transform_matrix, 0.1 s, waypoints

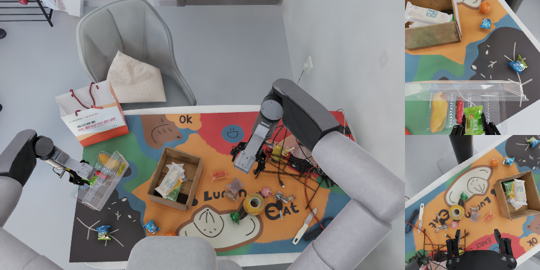R 372 -184 303, -28 20 -94, 56 83 0, 70. L 412 364 87, -12 -32 -94, -89 46 -5, 30. Camera 47 -30 1237, 42 -2 -91, -4 -100 1
right matrix: -0.777 0.563 -0.283 0.372 0.528 0.827 0.195 -0.184 0.344 0.002 -0.939 0.303; gripper: 0.070
left matrix: -0.450 -0.885 -0.119 0.412 -0.825 0.463 -0.323 0.364 0.341 -0.047 -0.939 0.087; gripper: 0.030

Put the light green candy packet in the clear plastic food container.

right matrix: -0.776 0.565 -0.280 0.372 0.530 0.825 0.194 -0.184 0.340 0.002 -0.940 0.303
left matrix: -0.449 -0.884 -0.130 0.405 -0.826 0.466 -0.317 0.362 0.341 -0.035 -0.939 0.067; gripper: 0.028
